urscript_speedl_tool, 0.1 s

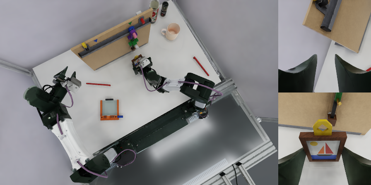R -3 878 310, -54 13 83, 83 -8 55, 72. L -321 650 183, 37 24 90, 61 67 -43, 36. Camera 958, 1 99 12, 100 -1 0

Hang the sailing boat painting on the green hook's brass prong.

speedl(in_tool([0.010, 0.027, 0.037, -0.09, 0.09, 0.06]), a=5) # right
rq_move(165) # right
speedl(in_tool([0.000, 0.000, 0.000, 0.00, 0.00, 0.00]), a=5) # left
rq_move(152) # left
